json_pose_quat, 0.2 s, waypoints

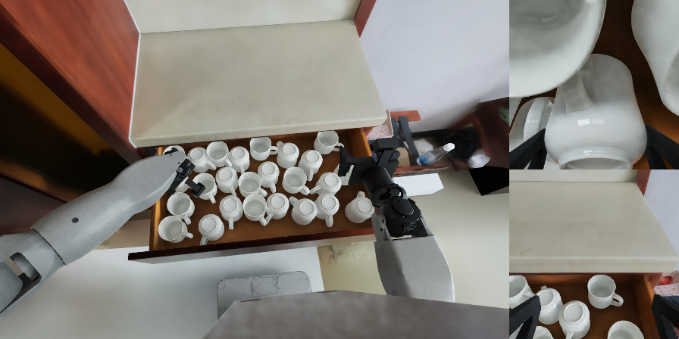R 450 -251 323, 94 -1 -33, -1 -100 1, 89. L 519 290 82, 21 27 -94, -77 64 2, 75. Base. Head -6 66. Camera 166 53 897, 40 -4 -92, -10 -99 0
{"right": {"position": [0.450, -0.251, 0.323], "rotation": [0.007, 0.816, -0.001, 0.578], "gripper": 0.089}, "left": {"position": [0.519, 0.290, 0.082], "rotation": [0.154, -0.416, 0.893, 0.081], "gripper": 0.075}, "base": [0.000, 0.000, 0.000], "head": [-0.099, 1.153]}

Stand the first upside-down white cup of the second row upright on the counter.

{"right": {"rotation": [0.007, 0.816, -0.002, 0.578], "gripper": 0.090}, "left": {"position": [0.516, 0.287, 0.089], "rotation": [0.158, -0.375, 0.910, 0.075], "gripper": 0.035}, "head": [-0.099, 1.156]}
